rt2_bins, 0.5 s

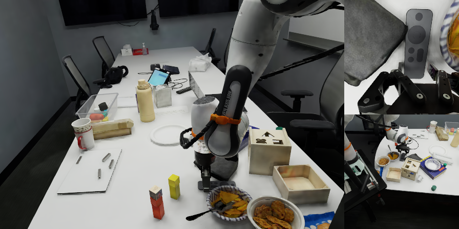R 521 10 13, 0 -1 -100, -64 77 0, 61. Camera 86 540 625, 68 -61 -42, -70 -71 -8

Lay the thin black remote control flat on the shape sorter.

0 128 128 128 128 128 128 195
